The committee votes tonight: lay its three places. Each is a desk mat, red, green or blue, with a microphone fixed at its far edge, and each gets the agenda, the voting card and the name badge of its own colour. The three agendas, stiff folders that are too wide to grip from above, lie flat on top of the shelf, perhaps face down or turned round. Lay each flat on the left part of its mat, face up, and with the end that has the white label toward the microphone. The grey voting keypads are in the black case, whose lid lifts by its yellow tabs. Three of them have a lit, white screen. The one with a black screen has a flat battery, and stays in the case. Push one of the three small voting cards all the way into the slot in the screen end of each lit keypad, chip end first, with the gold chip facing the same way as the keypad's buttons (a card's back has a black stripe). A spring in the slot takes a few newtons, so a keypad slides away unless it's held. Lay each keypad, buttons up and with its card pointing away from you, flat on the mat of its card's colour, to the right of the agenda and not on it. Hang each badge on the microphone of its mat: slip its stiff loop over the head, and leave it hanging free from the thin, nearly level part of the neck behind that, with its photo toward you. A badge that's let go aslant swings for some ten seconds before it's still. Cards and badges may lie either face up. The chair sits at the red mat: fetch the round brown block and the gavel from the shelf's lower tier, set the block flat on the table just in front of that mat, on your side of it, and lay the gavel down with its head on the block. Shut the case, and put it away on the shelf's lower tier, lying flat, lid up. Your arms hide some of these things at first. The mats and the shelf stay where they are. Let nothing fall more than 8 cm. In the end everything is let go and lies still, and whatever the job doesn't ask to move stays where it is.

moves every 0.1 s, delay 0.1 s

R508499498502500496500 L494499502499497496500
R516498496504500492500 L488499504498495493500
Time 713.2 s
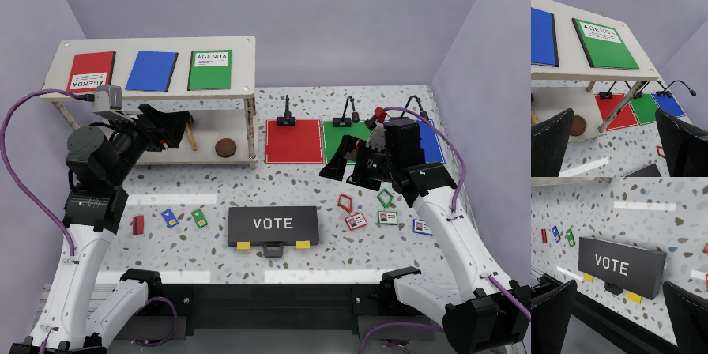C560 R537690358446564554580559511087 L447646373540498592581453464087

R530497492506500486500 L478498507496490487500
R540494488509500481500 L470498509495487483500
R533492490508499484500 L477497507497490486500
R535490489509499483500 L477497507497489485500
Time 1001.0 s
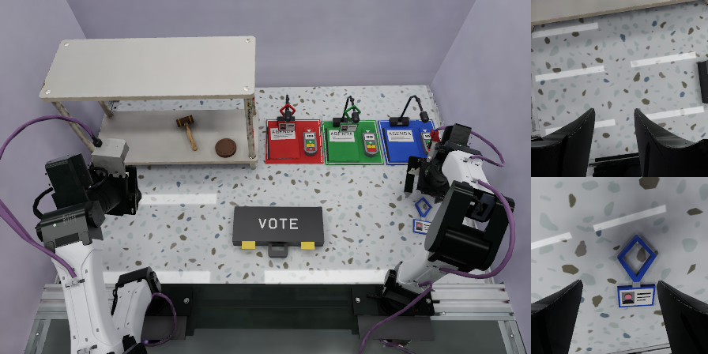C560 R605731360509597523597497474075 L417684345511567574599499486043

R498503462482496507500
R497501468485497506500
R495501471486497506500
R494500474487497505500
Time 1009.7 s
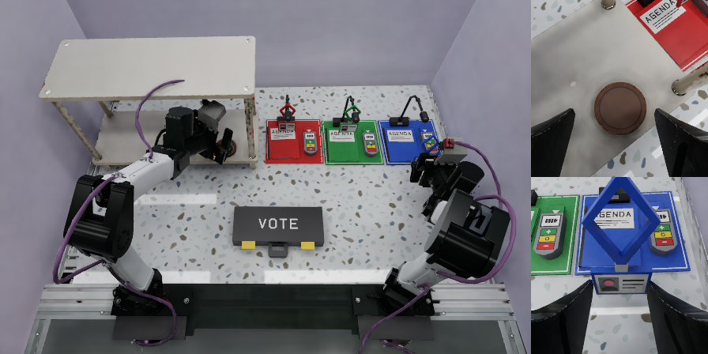C560 R608720388501526597600502498053 L463715403551551569581499441085

R496469523514497498490 L500502498
R497469522513497497490 L500502498
R500469522512498497490 L500502498
R500470524512498497490 L500502498
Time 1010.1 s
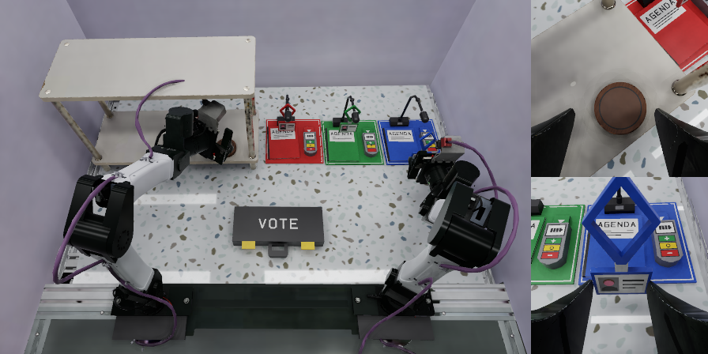C560 R607720391500522598600502500053 L463715403551551569581499441085

R499473524511498498490 L500502498
R499474523511499498490 L500502498
R499473519510499498490 L500502498
R500472517510499497490 L500502498
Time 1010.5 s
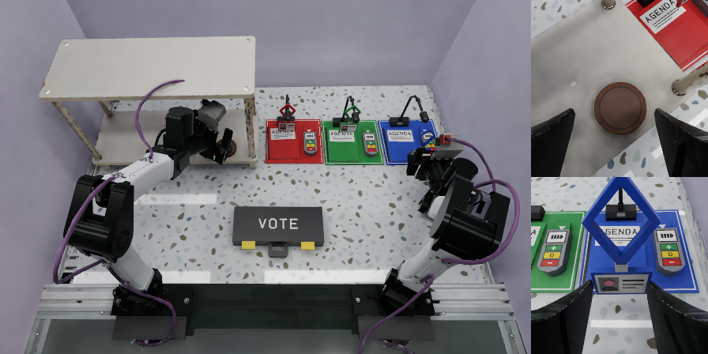C560 R606720393499521598600503501053 L463715403551551569581499441085

R500471515510499497490 L500502498
R500472515510499497490 L500502498
R499473514509499498490 L500501498
R499473514509499498490 L499501499
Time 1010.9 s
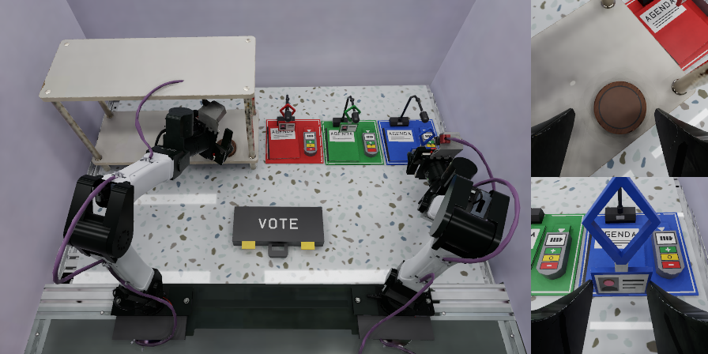C560 R607719394499519598600502501053 L463715403551551569581499441085

R499477512508499498490
R500484507506499499490
R500492502503500499490
R500497500
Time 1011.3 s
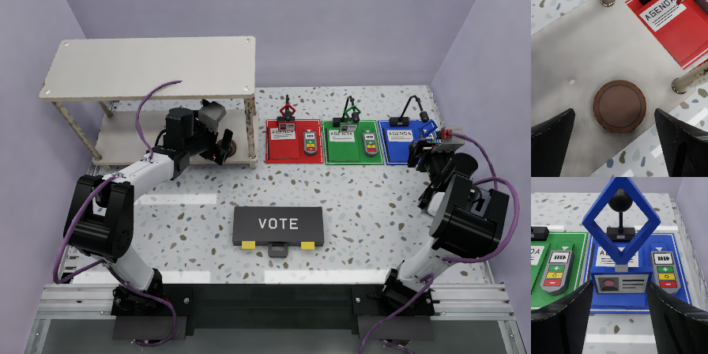C560 R607713397498512599600500502053 L463715403551551569581499441085

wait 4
R500500501
R500500503
R499500506501501500490
R499501509
R499503511
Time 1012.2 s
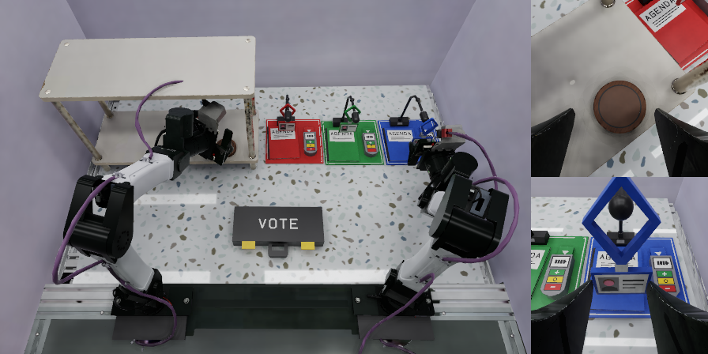C560 R606712399498511599600499502053 L463715403551551569581499441085

R501505512
R502505513
R502505513
R502505513
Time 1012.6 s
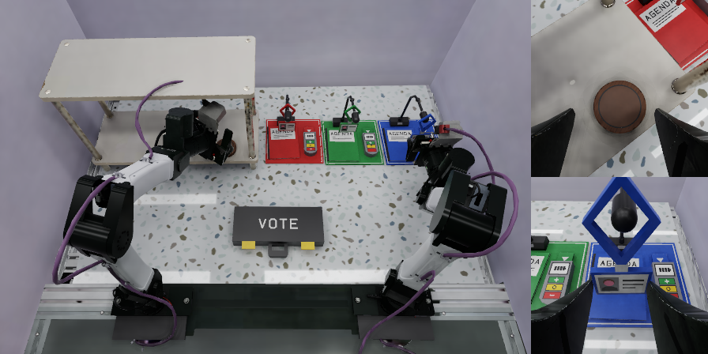C560 R606712402499510599600499501053 L463715403551551569581499441085

R501506513
R501507514
R500507515
R500507518
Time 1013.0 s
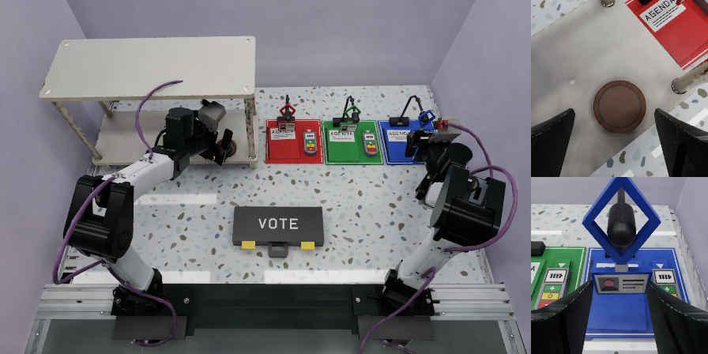C560 R606713406499510599600499501053 L463715403551551569581499441085

R500507519
R499508521500501501490
R499509521501501501490
R500508514
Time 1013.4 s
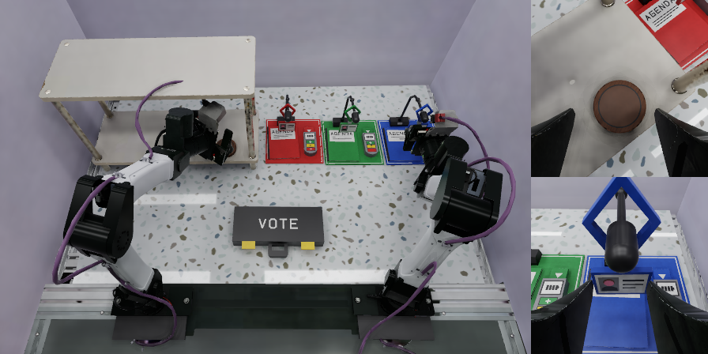C560 R606713412499510600600499501053 L463715403551551569581499441085

R501508512503501501490
R502507510505501500490
R502506512506501500490
R501508510506501500490
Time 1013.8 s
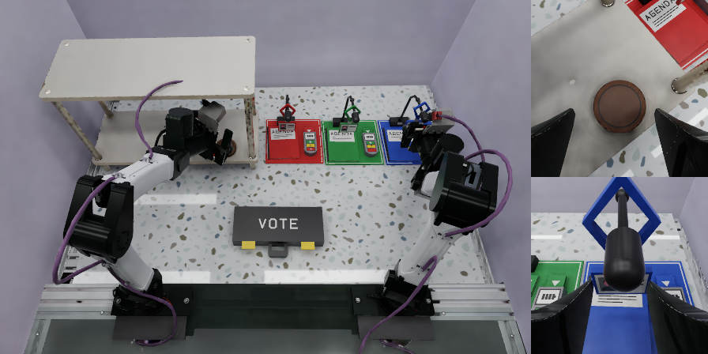C560 R606716416500507600600500500053 L463715403551551569581499441085

R501506508506501500490
R501504507506501500490
R502504505505500500490
R501505504504500500490
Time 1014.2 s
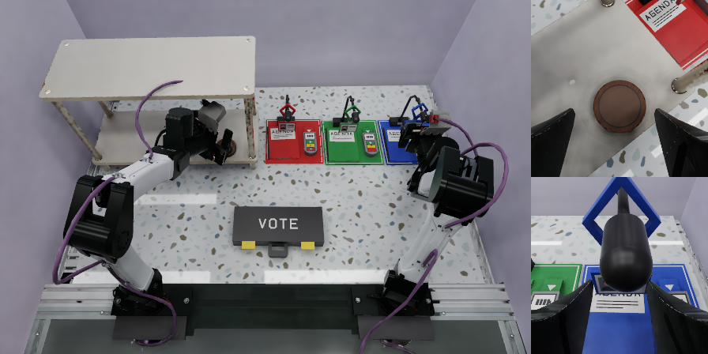C560 R606718418500503600600500500053 L463715403551551569581499441085

R501504502
R501504501
R501503501
R501503500
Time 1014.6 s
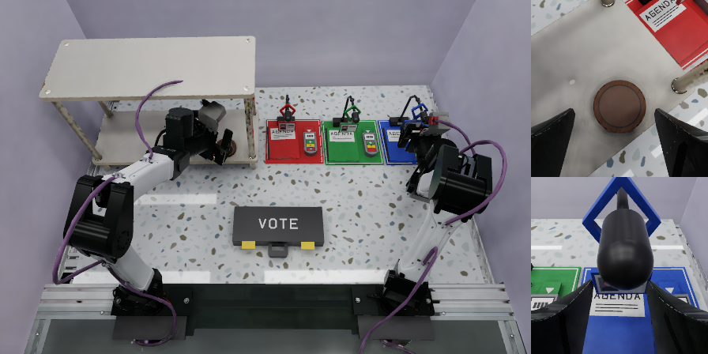C560 R606718418500500600600500500053 L463715403551551569581499441085

R501505500
R500505500
R500504500
hold
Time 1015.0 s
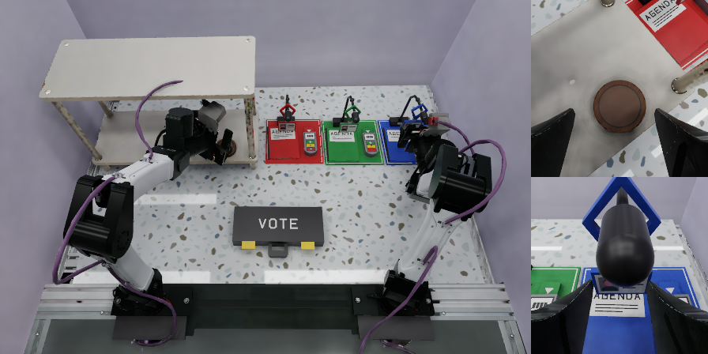C560 R606719418500501600600500500053 L463715403551551569581499441085

hold
hold
R500500500500500500523
R500500500500500500523
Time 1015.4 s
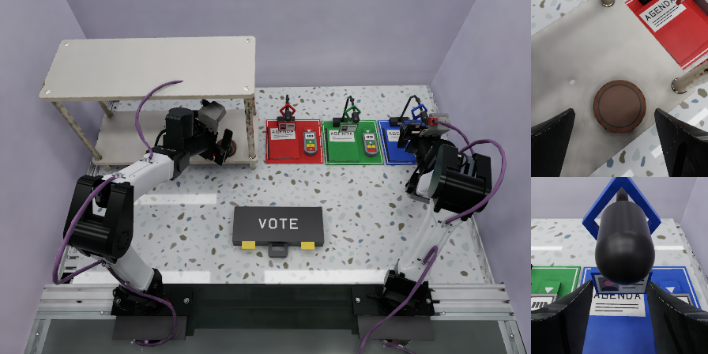C560 R606719418500500600600500500053 L463715403551551569581499441085

R500500500500500500522
hold
hold
hold
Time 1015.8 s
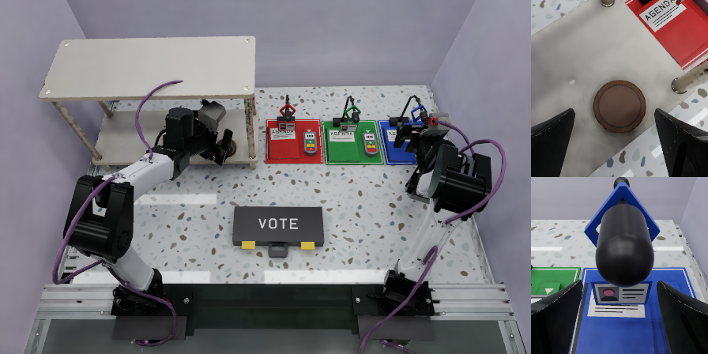C560 R606719418500500600600500500075 L463715403551551569581499441085

hold
R500501496
R500500492
R501498481496500500500
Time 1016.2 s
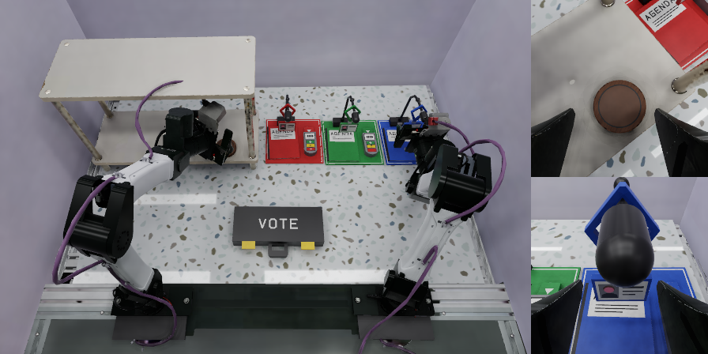C560 R606719418500500600600500500075 L463715403551551569581499441085

R501495470494500500500
R501492462491500500500
R502487463490500499500
R501492467489500499500
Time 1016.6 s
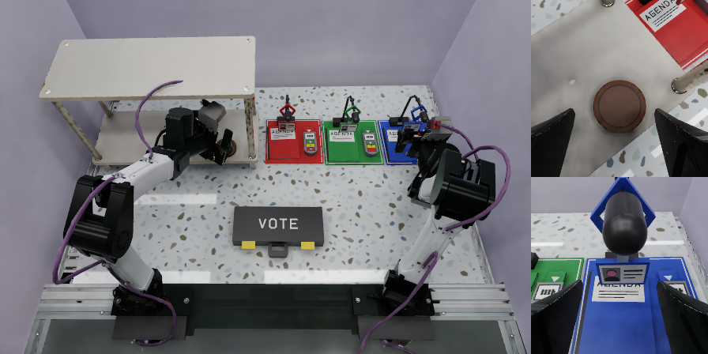C560 R606715411501503600600501499075 L463715403551551569581499441085

R498503471488499499500
R497514476488499500500
R498518478488499501500
R498516479489499501500
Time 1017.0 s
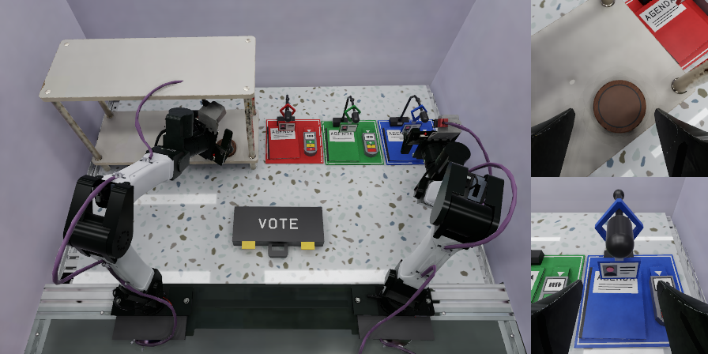C560 R606712406501509600600500499075 L463715403551551569581499441085

R498510479491499500500
R498506479492499499500
R497506480493499499500
R497508480492499500500
